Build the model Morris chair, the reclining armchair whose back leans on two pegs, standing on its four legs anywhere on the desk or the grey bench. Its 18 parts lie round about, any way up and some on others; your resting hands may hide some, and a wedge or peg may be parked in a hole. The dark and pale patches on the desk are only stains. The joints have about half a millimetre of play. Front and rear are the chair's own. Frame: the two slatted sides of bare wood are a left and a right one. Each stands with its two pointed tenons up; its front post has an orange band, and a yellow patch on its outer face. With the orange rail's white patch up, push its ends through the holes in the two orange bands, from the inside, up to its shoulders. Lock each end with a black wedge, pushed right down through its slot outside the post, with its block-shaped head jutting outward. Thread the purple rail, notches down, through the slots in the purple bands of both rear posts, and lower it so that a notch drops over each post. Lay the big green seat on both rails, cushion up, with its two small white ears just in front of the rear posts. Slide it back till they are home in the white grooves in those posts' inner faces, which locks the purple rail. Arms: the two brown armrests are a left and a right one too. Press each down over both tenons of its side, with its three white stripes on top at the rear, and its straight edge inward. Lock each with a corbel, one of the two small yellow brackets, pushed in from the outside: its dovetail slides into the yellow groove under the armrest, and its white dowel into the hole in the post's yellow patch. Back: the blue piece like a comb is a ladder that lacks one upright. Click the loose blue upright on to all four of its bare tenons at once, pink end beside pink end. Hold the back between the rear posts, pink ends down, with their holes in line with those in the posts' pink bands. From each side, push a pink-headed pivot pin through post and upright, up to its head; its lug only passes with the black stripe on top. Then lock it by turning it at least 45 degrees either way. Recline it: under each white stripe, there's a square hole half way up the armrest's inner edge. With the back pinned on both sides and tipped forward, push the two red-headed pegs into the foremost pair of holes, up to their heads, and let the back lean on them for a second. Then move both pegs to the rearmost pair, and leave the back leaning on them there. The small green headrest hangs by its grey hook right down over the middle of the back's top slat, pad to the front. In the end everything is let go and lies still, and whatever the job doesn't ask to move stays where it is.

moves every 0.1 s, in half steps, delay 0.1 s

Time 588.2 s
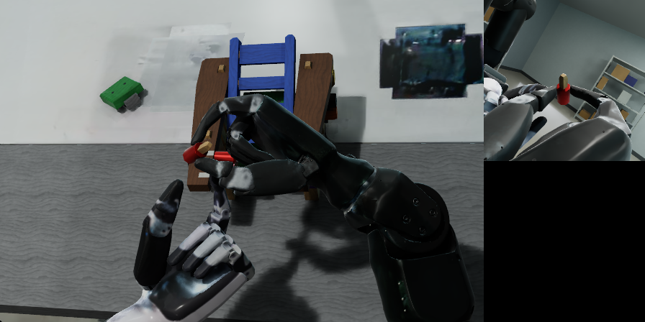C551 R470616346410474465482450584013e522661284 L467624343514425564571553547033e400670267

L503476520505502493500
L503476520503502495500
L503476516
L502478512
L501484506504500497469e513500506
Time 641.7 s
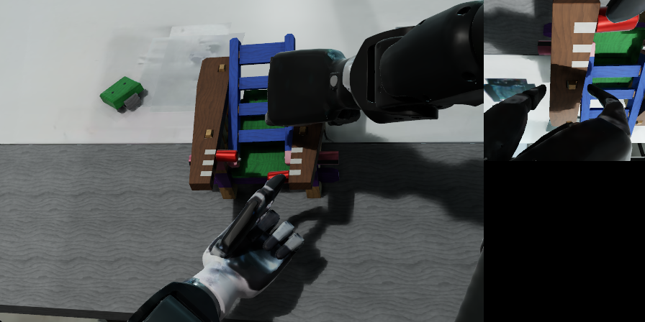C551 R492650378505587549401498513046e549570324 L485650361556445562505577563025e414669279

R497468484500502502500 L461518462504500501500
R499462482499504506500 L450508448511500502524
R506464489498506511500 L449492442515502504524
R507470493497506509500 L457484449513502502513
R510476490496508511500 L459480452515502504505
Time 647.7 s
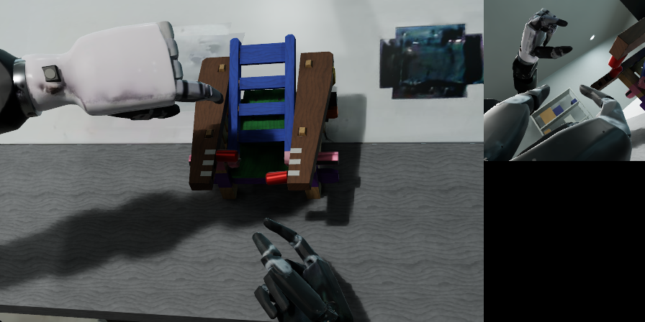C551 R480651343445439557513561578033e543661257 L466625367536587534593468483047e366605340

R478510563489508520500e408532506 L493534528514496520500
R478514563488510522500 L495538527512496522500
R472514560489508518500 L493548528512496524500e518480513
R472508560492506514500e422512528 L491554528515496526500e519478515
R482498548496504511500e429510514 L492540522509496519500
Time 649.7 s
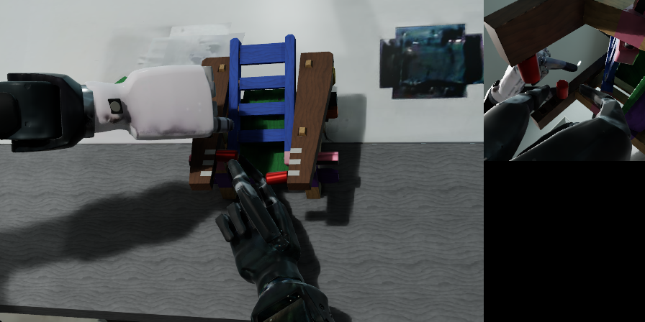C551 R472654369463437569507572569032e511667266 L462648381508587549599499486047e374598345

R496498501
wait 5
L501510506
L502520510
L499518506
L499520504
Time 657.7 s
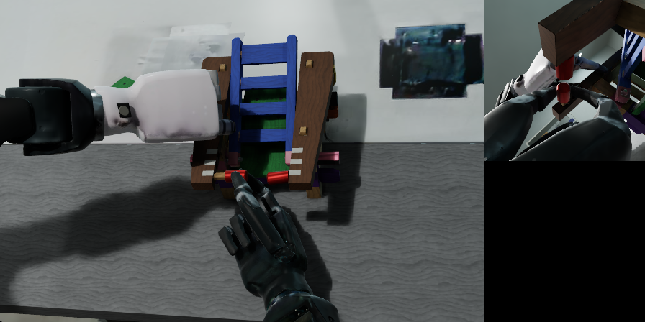C551 R473651363457439567509571570013e515668261 L463652384508586550599499486034e375599346

hold
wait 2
R498500498
R496502499
R494502499500498500491
R491502497
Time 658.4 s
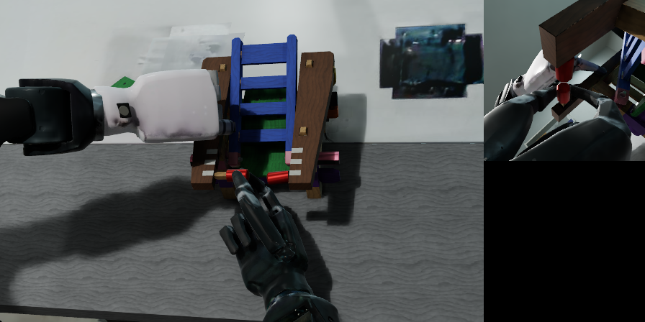C551 R474652363458439567510571570013e514668261 L463652384508586550599499486034e375599346

R489502498
R489502498500502500491
R488502500498498500491
R486500500498494502491
R488500500500498500491
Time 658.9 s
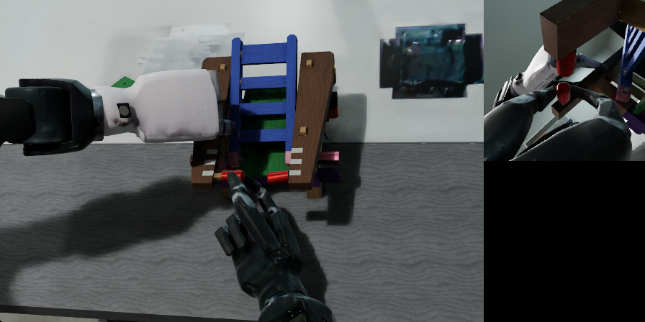C551 R472652363457439567510570570013e513668261 L463652384508586550599499486034e375599346

R486504498498502500491
R484504499498498500491
R484500501500492500491
R486500500500494500491
R486502498500500500491
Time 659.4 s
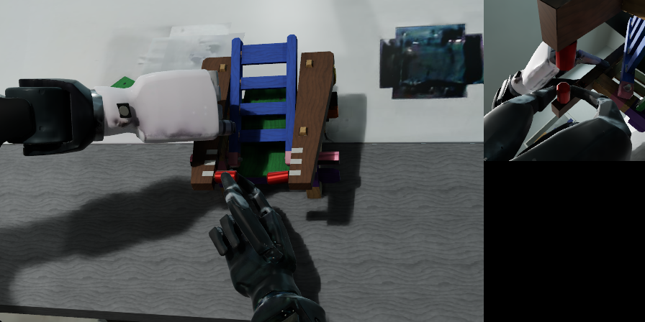C551 R470652363457439567510571570013e512668262 L463652384507586550599499486034e375599346

R489502498
R489504498
R492502499
R492502499
R492502499
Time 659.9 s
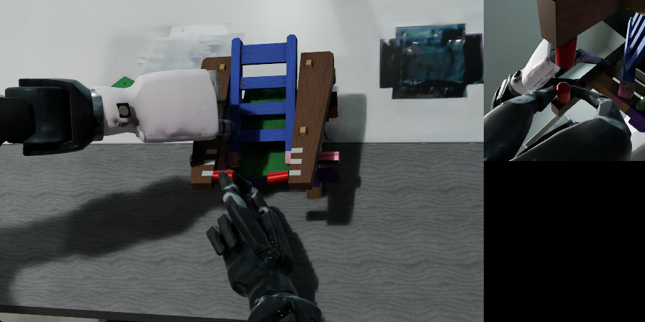C551 R470652363458439567510570570013e511668262 L462652384507586550599499487034e375599346

R492502499
R493502497
R493502497
R494502499498498500519
R494500499498496500519
R501504492500498500510
R525508492502506500505
R534514488500508502500
R538516485501506504500
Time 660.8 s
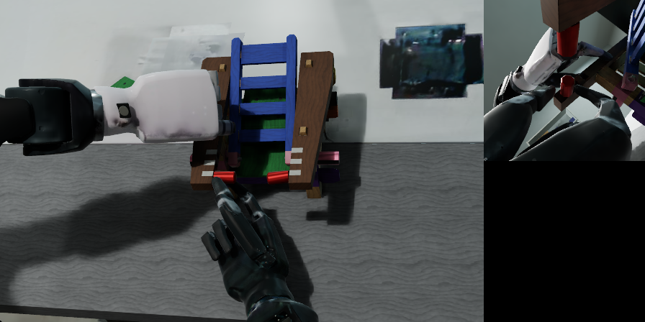C551 R468653362457439567509571570022e511668261 L462652384507586550599499486034e375599346

R551512487499508508500
R561508492500512510500e502502467
R548504496499510506500e496502474
R540506495497508507500
R536502496499508508500
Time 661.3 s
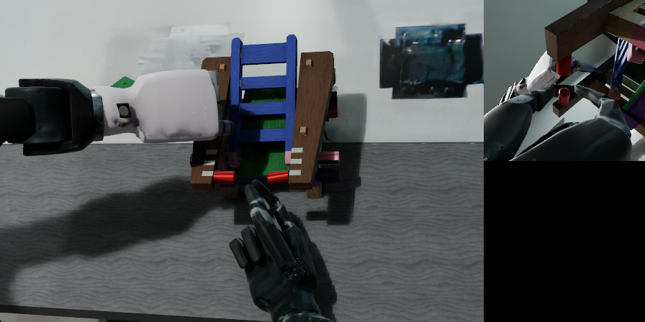C551 R477655360464437569509571570022e512668255 L462652384507586550599499486034e375599346

R536500496499508508500
R528502497499506506500
R523492506501506506500
R522486512501506506500
R517484515
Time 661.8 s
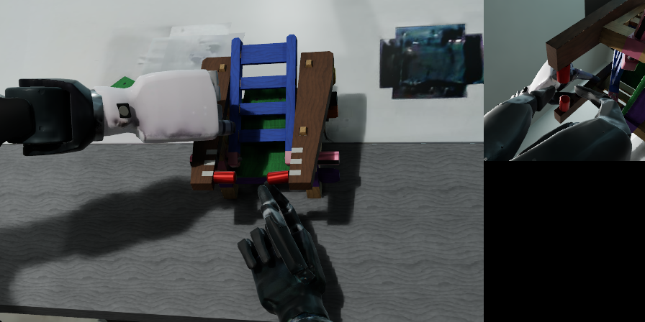C551 R481655359469436570507572569022e512668254 L462652384507586550599499486034e375599346

R509480517
R506484513502502502475
R507490507502502502475
R509496505500502502491e494500499
R511496502500502500491
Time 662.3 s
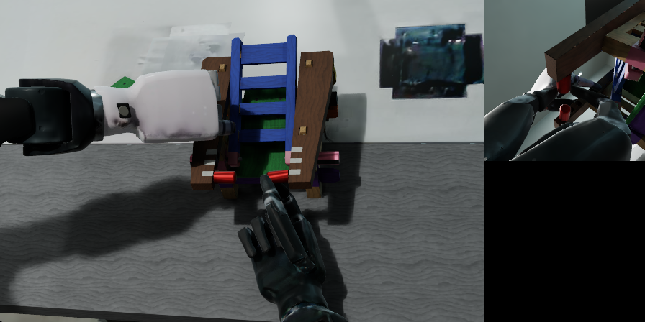C551 R481652361470435570507571570013e511668255 L462652384507586550599499486034e375599346

R511496502500502500491
R509498503
R508498501
R506498501
R504498499
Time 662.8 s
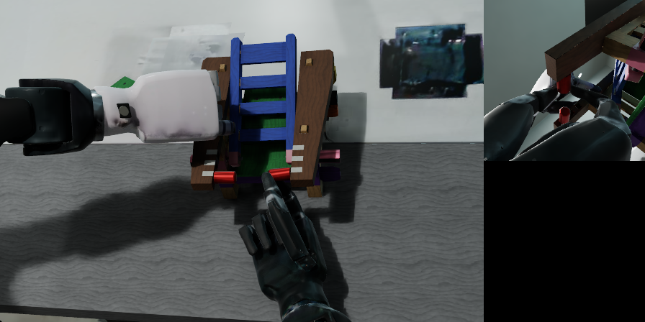C551 R482652362471435570507571570013e511668256 L463652384507586550599499486034e375599346

hold
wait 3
R504500501
R506500501
R508502501500504500491
R510504500498506500491
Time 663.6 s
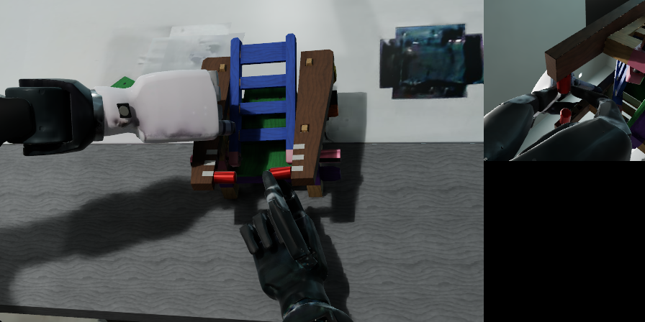C551 R482652362471435570507571570013e511668256 L463652384507586550599499486034e375599346

R511502502500502500491
R513500502
R513502502
R514506502500508500491
R514506502498508500491
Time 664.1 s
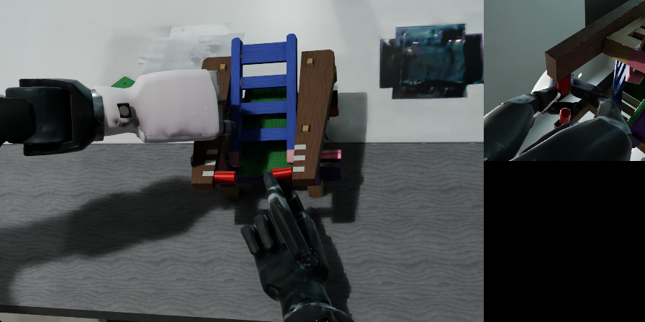C551 R483652362471435570507571570013e511668255 L463652384508586550599499486034e376599346

R513502502
R511502502
R511504502
R511504502
R508502501
R508500501
R506502501
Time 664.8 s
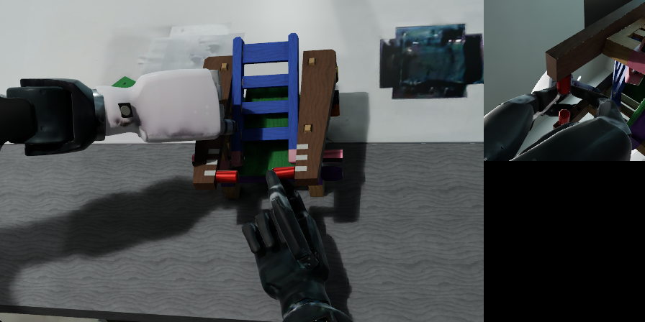C551 R483652362473435571508572569013e510668255 L463652384508586550599499486034e376599346

R506502501
R508502499
R508502499
R508504499
R508504497500504498491
R508504497
R508504499500502500491
R508502499
R508502499
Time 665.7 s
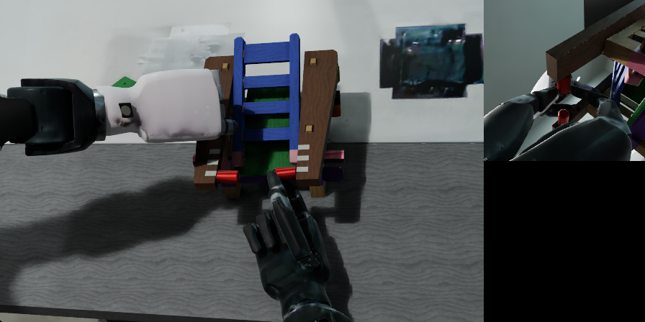C551 R484652362473435571509571569013e510668255 L464652383508586550599498486034e376599346

R508502499
R508502499
R508502499
R508502499
R508502499
R508502499
R510502498 L498500500
R512502498500504498491 L496500501
R512502500500502498491
R512502500500498500491
R512502500500498500519
R513502502500500498519
R506506497500502500511 L498500502
R480510487500498500505 L506500501
R481516481 L506500499500500500523
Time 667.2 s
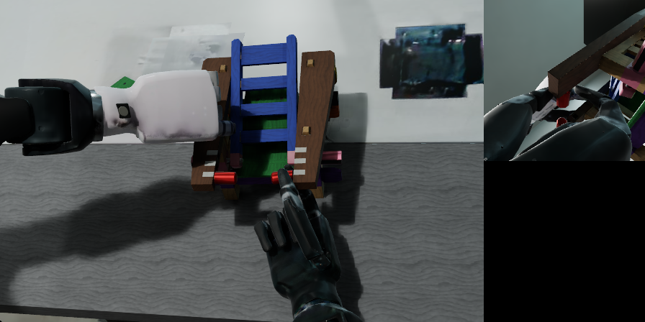C551 R487652361474434571511571570021e512668254 L463652383508587549599499486034e375599346

R486522478 L504500499500500500523
R499508458499490496500 L501478492502500500517
R508494440498486490500 L499454482502500500505
R521492448499484484500 L488438500502492498500e486456498
R529498467499482480500e569490474 L476434526504482497500
